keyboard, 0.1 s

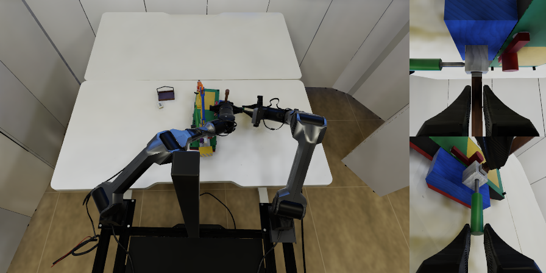R 211 917 681, -78 40 49, 6 -72 69, 13. L 115 875 678, 6 53 85, -100 0 7, 12. Camera 968, 2 87 50, 100 -2 0

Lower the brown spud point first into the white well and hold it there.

R> a1 x13 L> x3
